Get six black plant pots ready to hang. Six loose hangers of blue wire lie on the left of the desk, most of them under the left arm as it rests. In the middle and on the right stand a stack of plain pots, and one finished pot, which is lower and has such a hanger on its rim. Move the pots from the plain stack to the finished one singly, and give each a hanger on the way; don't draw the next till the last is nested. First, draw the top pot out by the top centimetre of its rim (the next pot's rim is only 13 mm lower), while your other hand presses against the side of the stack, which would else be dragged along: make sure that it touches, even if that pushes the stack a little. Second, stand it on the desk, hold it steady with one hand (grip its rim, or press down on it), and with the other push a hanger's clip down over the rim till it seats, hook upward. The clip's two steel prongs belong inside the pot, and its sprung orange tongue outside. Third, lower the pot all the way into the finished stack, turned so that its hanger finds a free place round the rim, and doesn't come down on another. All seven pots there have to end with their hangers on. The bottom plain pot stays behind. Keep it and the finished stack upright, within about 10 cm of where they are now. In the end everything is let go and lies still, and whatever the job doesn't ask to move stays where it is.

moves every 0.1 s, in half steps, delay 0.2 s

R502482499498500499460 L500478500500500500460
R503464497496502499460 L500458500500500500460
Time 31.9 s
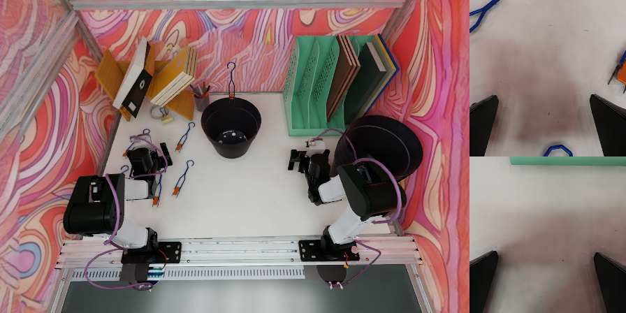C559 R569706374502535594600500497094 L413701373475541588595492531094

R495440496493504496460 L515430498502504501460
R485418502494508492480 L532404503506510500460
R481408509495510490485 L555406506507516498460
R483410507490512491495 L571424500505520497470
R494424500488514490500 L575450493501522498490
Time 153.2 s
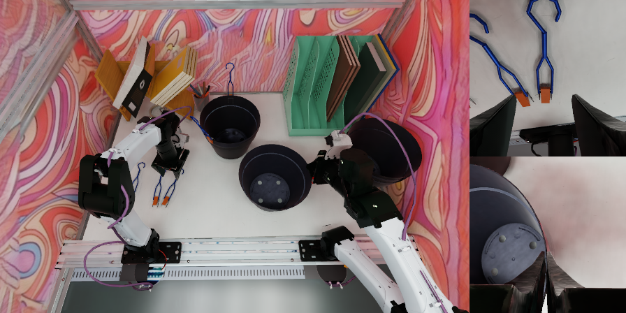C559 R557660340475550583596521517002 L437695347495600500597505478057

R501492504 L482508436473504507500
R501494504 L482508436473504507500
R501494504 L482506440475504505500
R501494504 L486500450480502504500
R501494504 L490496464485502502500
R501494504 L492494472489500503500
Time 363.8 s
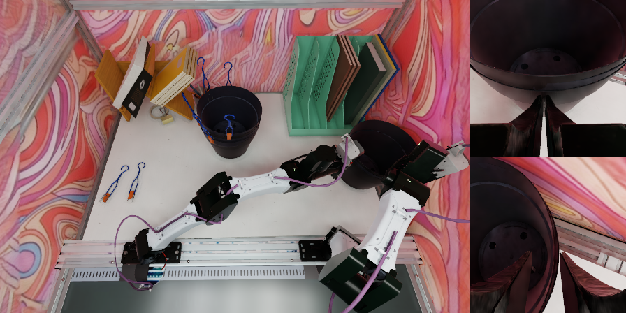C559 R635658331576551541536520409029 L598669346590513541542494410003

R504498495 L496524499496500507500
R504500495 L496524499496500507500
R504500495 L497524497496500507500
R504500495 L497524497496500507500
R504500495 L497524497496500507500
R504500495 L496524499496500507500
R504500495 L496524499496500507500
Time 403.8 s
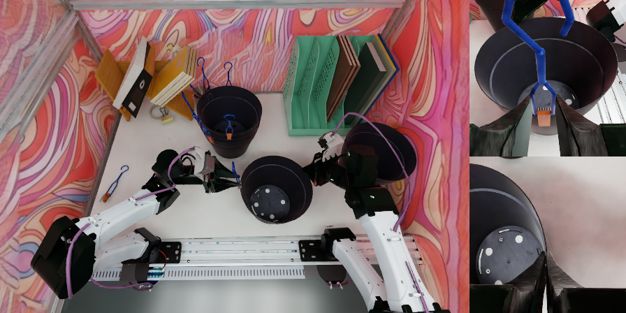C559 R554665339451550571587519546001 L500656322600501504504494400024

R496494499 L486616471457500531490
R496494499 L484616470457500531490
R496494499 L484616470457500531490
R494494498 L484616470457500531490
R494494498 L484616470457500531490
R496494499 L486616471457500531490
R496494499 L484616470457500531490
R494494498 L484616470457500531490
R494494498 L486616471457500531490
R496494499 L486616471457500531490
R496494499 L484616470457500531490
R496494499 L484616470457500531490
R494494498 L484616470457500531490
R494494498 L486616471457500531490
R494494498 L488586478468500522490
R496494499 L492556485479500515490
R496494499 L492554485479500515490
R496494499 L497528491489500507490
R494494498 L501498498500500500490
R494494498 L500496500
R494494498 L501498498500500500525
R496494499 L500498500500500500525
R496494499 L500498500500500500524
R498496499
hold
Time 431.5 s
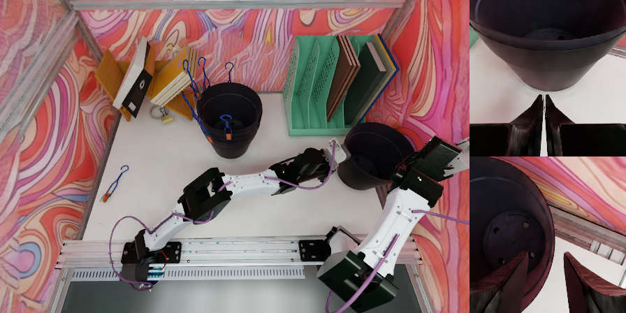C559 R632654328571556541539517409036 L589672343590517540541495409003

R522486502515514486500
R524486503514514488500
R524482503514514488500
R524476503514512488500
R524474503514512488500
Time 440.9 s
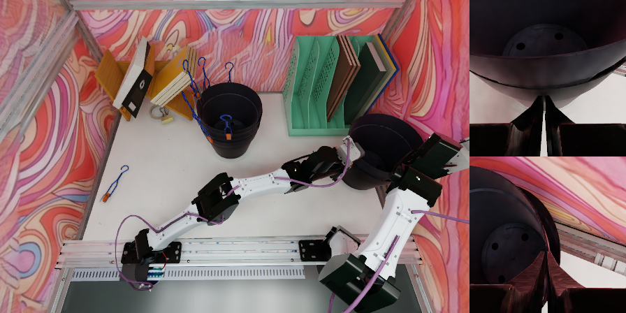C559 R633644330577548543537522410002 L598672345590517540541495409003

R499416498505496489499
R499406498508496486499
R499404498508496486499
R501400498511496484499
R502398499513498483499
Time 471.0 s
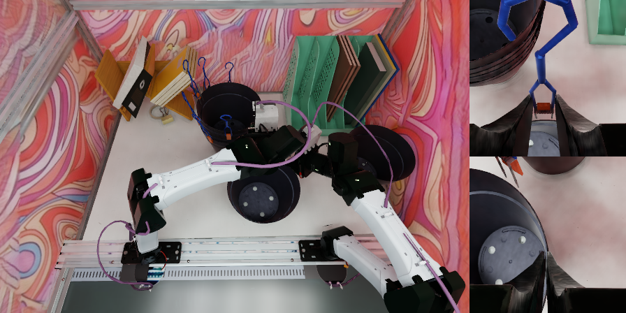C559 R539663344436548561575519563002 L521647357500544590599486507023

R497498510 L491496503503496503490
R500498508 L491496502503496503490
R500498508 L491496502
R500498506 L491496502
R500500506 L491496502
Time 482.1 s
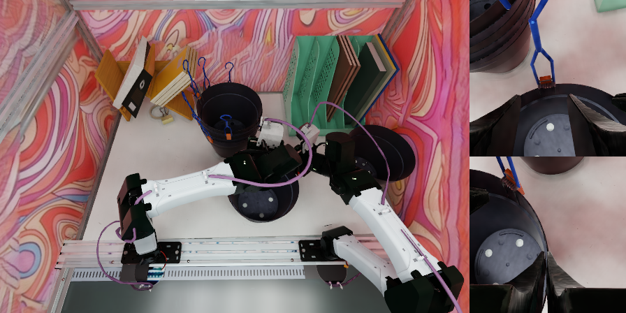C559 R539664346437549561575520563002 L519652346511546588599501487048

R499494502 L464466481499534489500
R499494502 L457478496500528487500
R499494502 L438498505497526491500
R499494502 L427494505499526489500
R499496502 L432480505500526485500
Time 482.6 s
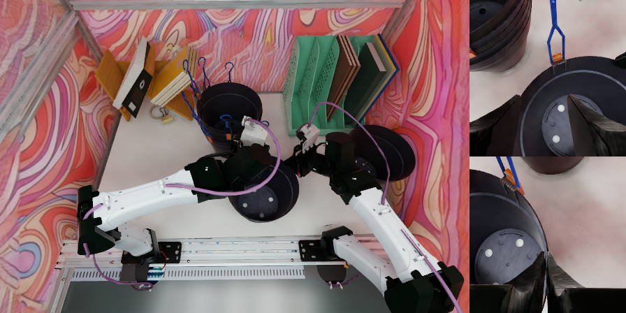C559 R539664346437548561575520563002 L506648341526547584595500470048

L443480502503526484500
R500486500 L445486502504526487500
R501472498 L443494502504526487500
R501472496 L462498501503522490500
R501464490494500500499 L465494500505522489500
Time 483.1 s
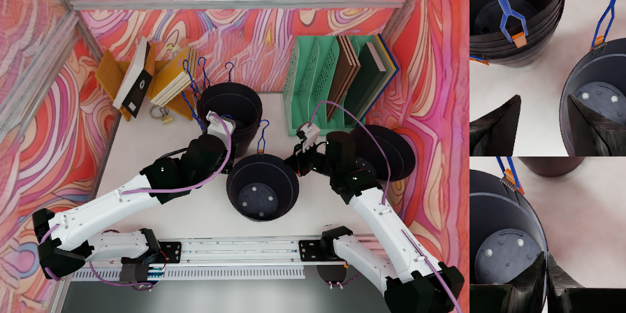C559 R539661346437547562575519563002 L488646343535546582593496462048

R503464484488498498499 L470492497507522490500
R510446482488500498499 L466500496507522490500
R515436484488500498499 L466496500507518490500
R516460482487502496499 L489490497507518490500
R525466485487504496499 L509492498505518491500
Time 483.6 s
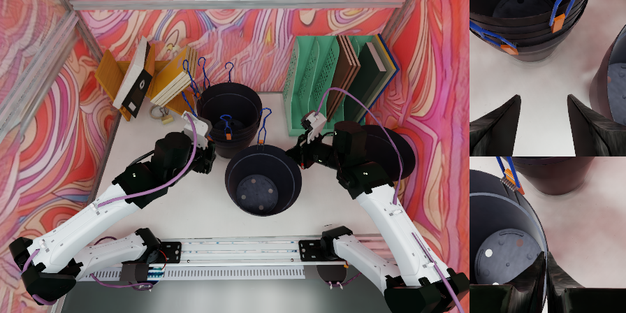C559 R538646346435542563574517565002 L475646344539544581591495459048

R532470484487506496499 L520496497504516493500
R537462488487508496499 L521498500504512493500
R540450491490510497499 L518498501504510493500
R540450491492510500499 L516498503504508493500
R542456492490510499499 L516494503505508491500
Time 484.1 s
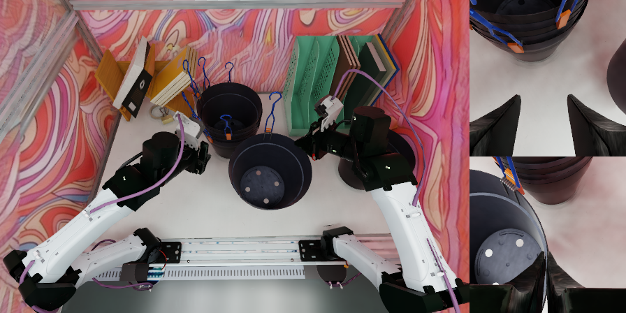C559 R543631346437540567576515563002 L474645343542543580589495455048

R543456496490514499499 L516494503505506491500
R541454502490516499499 L516494503505506491500
R541454504491518502499 L516492503505506491500
R540454512491522503499 L516492503505506491500
R540456520491524503499 L516492503505506491500
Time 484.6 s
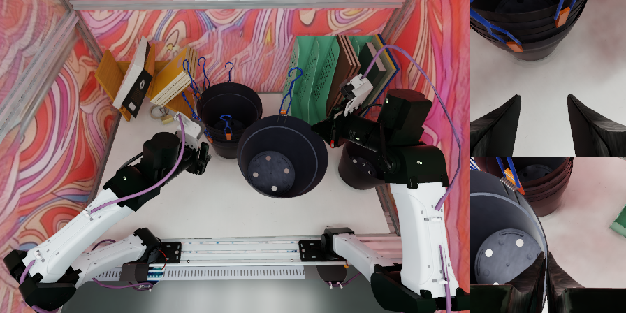C559 R551614346443535574582512556002 L474646343543543579589496454048

R538454526492526506499 L516492503505506491500
R530480524488524505499 L516492503505506491500
R531482530488528507499 L514492502505506491500
R530480540489532509499 L510490503502504492500
R532456547495536509499 L506490502502502494500
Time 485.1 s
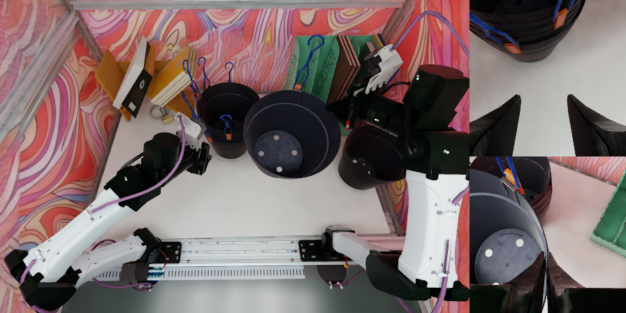C559 R556601351450532581587512549002 L476646343545542579588494453048

R526466537496530507499 L503492503
R518472545495532509499 L501494502
R509478555495534511499 L501494502
R502468570498538512499 L501494502
R508482559497532510499 L501494502
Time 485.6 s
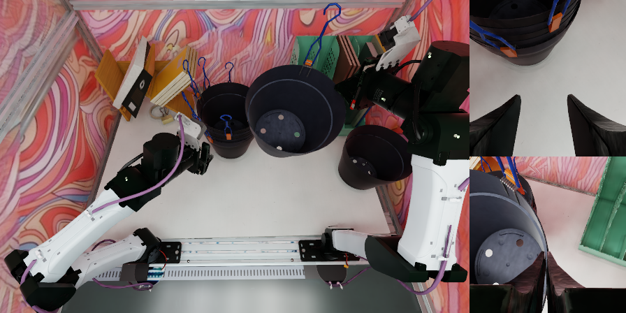C559 R558590358461526588592513537002 L476646343546541579588493452048

R499484560498534512499 L501494502
R488484561502534513499 L501494502
R473472569506536514499 L501494502
R456480570509532513499 L499494502
R454488570507534512499 L499496502
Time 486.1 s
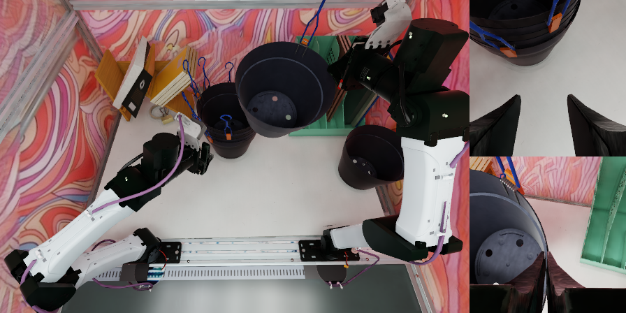C559 R551585367468522592594517528002 L476645343546541579587493452048

R450496562507532512499 L500496500
R446500555507528512499 L502496501
R445504550507526512499 L500496500
R454508543507524511499 L500496500
R455520539504522507499
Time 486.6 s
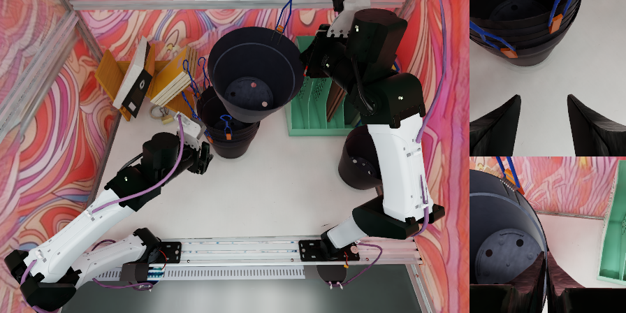C559 R536585376474519595596520522002 L476645343546541579588493452048

R460532536501520504499
R467542534497518503499
R472552531496516501499
R481552528494514500499
R485548523496514501499
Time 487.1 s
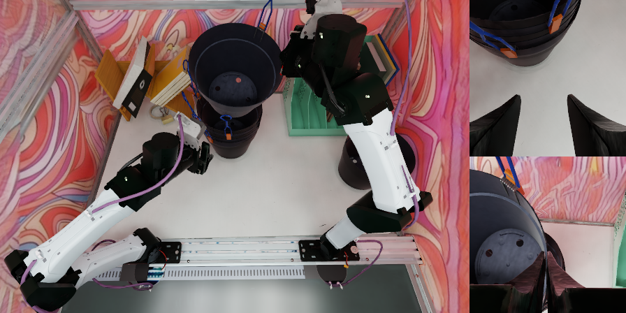C559 R526588379477517596596521519002 L476645343546541579587493452048

R490536518498512501499
R494530515498510501499
R499528510498510501499
R500528508496510501499
R500534508496510499499
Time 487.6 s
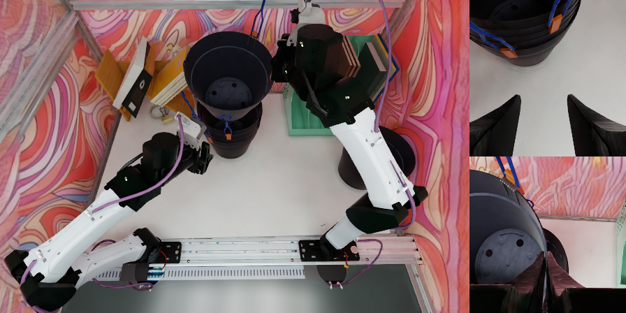C559 R523592381479518596596520518002 L476645343546541579587493452048

R501532504496508499499
R501534504496508499499
R504528501496508499499
R507520498496508499499
R508514494496506499499
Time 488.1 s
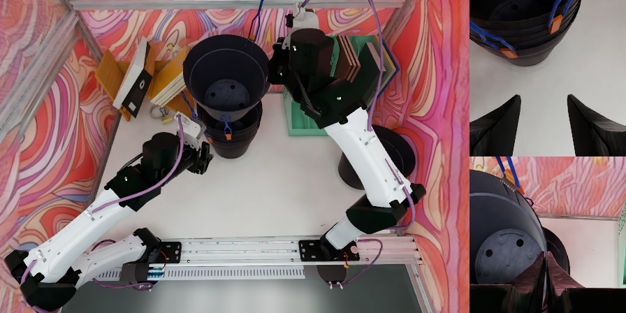C559 R521596383480519596597520516002 L476645343546541579588493452048

R510514495496506499499
R510514495496506499499
R510514495496506499499
R510514495496506499499
R510514495496506499499
R510514495496506499499
R507512496
R504510499
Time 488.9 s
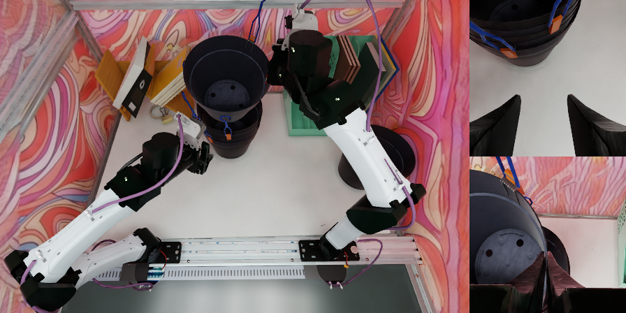C559 R522597382481519596597520515002 L476645343546541579588493452048

R502510501
R502510501
R502510501
R502510501
R500510500
R500510500
R500508500
R500508500
R500506500
R500506500
R500506500
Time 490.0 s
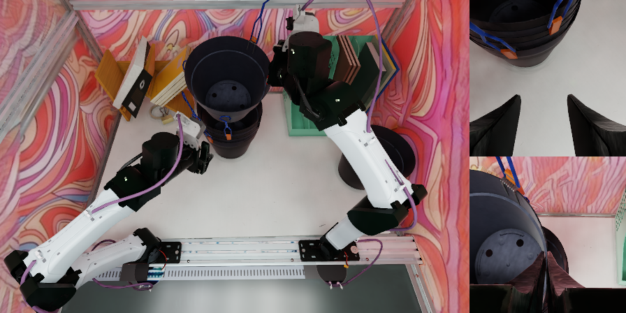C559 R522597382482520596597520513002 L476645343546540579588493452048

R501506498
R501506498
R500506500
R500514508494500498499
R499520516489500497499
R499532531482498497499
R495542544475498494499
R494564557468498495499
R494578563462498495499
R494596555464498495499
R495602544466498496499
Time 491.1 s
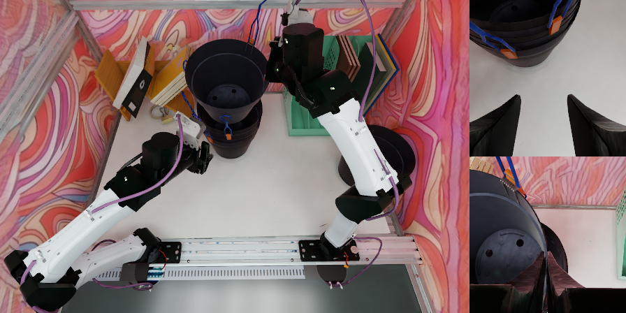C559 R521603389482531593597519512002 L476645343546540579588493452048

R498590527471498498499
R497586524479500500499
R495594530481500501499
R498578529485502500499
R499554523494502505499
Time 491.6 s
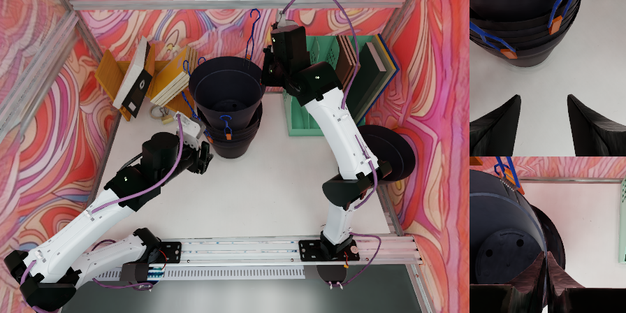C559 R520620395483549586598517510002 L476645343546540579588493452048

R499546518
R497562516
R500552513501500504499
R499526510
R498516506503496505499
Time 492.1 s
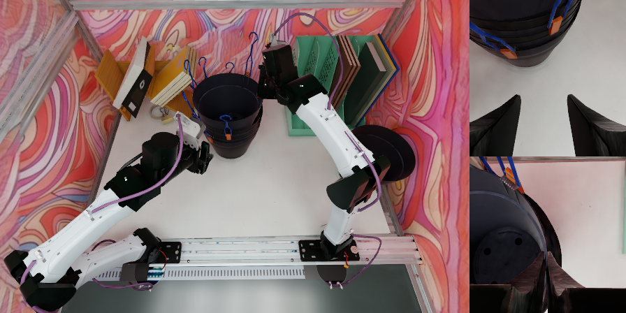C559 R520635398486552584598516506002 L476645343546540579588493452048

R499516504
R499522504
R499516504
R497516503
R497518503
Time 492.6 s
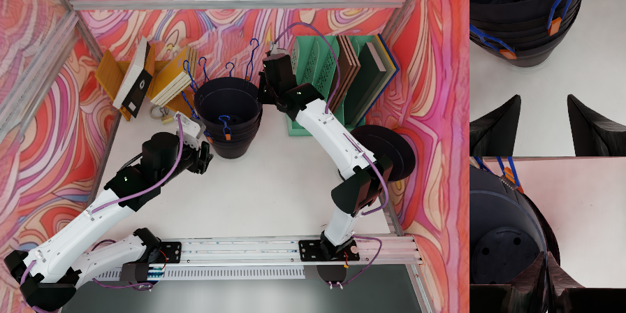C559 R520638398485551585598518507002 L476645343546540579588493452048

R499522504
R499520502
R498520501
R498520501
R498516501
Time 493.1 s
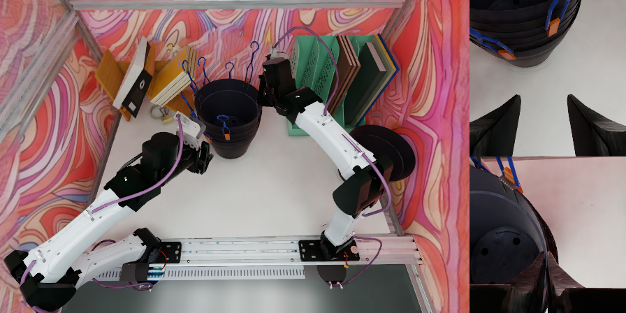C559 R520641398485551585598518507002 L476645343546540579588493452048

R498512501
R496510501
R496508501
R496508501
R498508501
R498508501
R498508501
R496508501
R496508501
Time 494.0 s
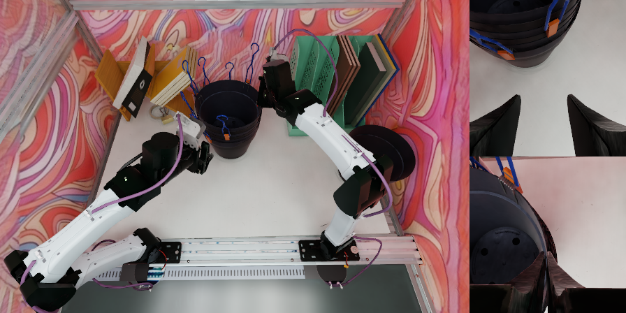C559 R520642398485550585598518507002 L476645343546540579588493452048

R496506499
R496506499
R496506499
R496504499
R498504499
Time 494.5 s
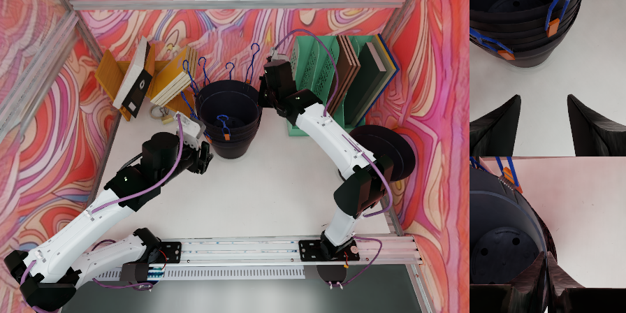C559 R521642399484551585598519507002 L476645343546540579588493452048

R498504499
R498504499
R496504499
R498504499
R498504499
R498504499
R498504499
R498504499
R498504499
R498504499
R498504499498500499524
R498504499498500499523
R500504500499500498520
R504504501
R506504502
R508502502499504496500
R508502502499504496500
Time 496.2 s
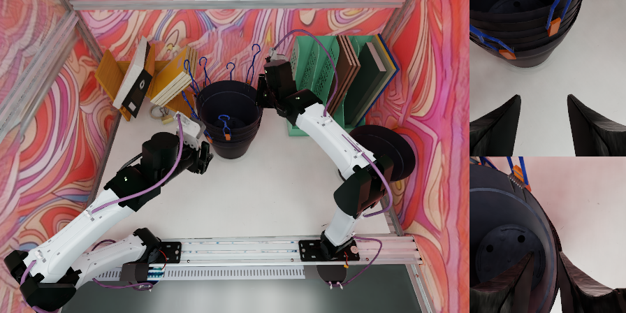C559 R519643398481551584597521510024 L476645343546540579588493452048

R508502502499504496500
R509502505499506496500
R510502503499506496500
R509502505499506496500
R509502505499506496500
R509502505499506496500
R509500505501506496500
R509500505501506496500
R509500505501506496500
R509500505501506496500
R509500505501506496500
R509500505501506496500
R507500504
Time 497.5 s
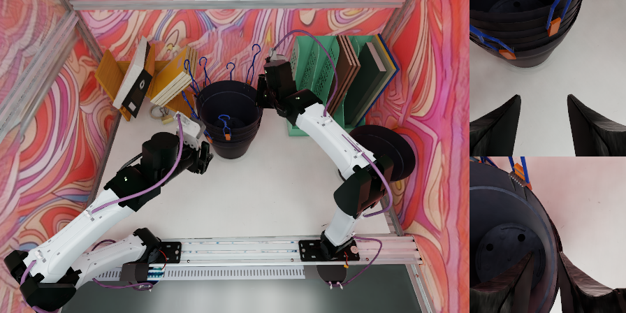C559 R519643398481551584597520509024 L476645343546540579588493452048

R503502503
hold
hold
hold
hold
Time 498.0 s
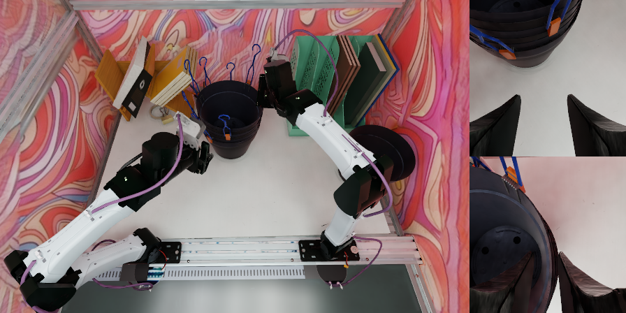C559 R521643398484551584598519507024 L476645343546540579588493452048

hold
hold
hold
R499496502
R499494502
R500494500
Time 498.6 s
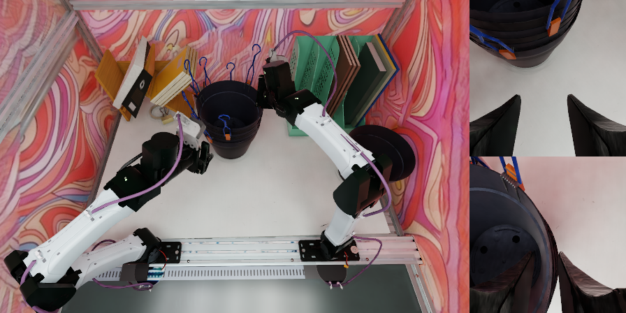C559 R520644398484552584598518507024 L476645343546540579588493452048

R500496500
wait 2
R500478500
R500460500
R501438496
R503430489
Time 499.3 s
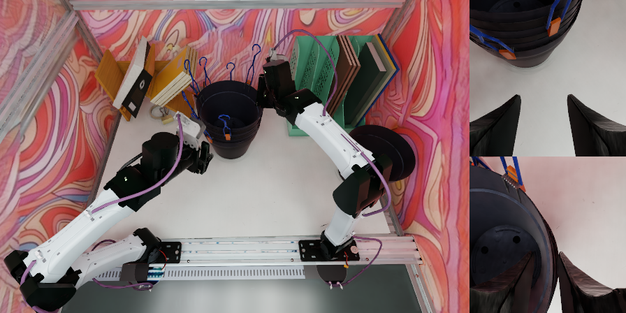C559 R520641399484551584598519507024 L476645343546540579588493452048

R507440475496500499512
R509450463493500496512
R510468459491500495508
R510476461491500495500
R510494474491500495500
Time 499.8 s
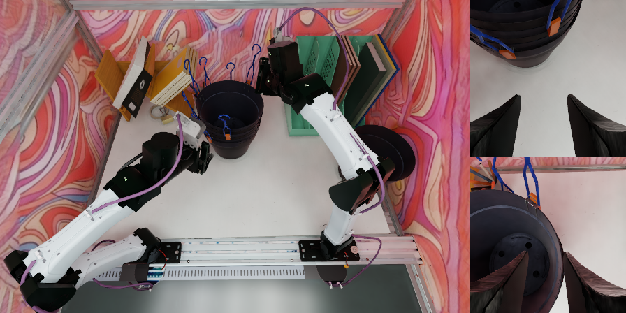C559 R520625396482548586598520509036 L476645343546540579588493452048

R509506484493502496500
R507512492494502498500
R505514497
R503512497
R502510499
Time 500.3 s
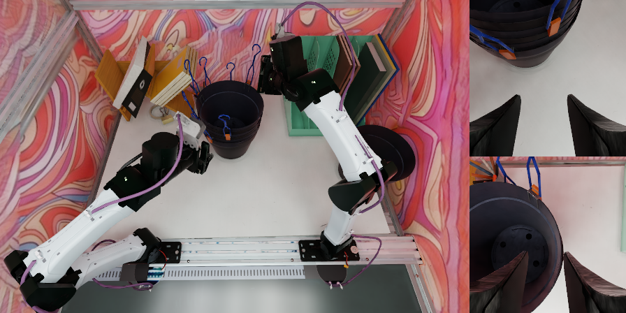C559 R521623393483550585598519509036 L476645343546540579588493452048

R502510499
R502510499
R502510499
R502510499
R502510499
R502510499
R502510499
R502510499
R502510499
R502508499
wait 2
R501494498
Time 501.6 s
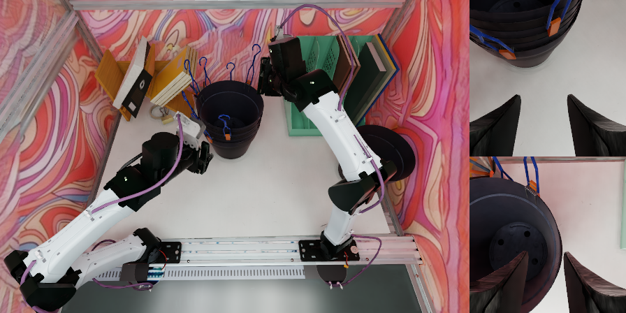C559 R521625393483552584598518508036 L476645343546540579588493452048

R501494498
R501494498
R502494499
R501494498
R501494498
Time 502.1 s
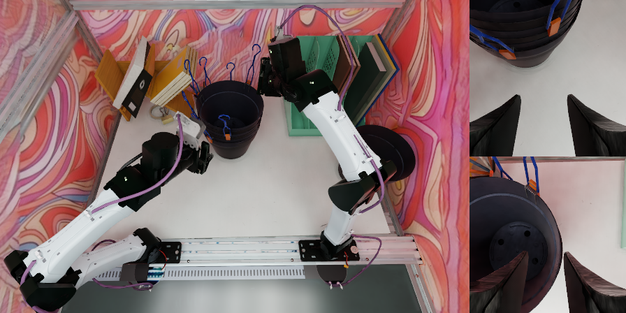C559 R521625393483552584598519508036 L476645343546540579588493452048

R501494498
R502494499
R502494499
R502494499
R501494498
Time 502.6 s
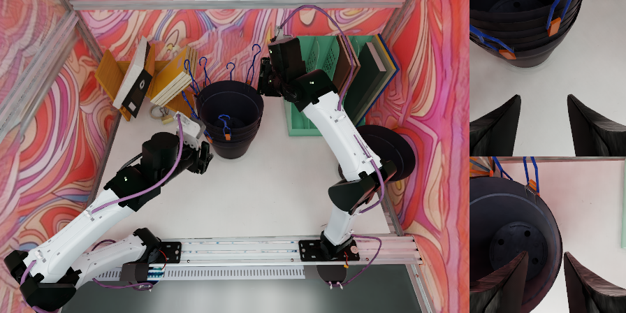C559 R521625393483552584598519508036 L476645343546540579588493452048

R501494498
R501494498
R502494499
R501494498
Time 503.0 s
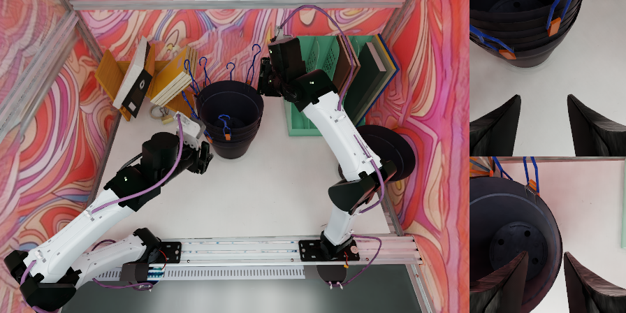C559 R521625393483552584598519508036 L476645343546540579588493452048

R501494498
R501494498
done
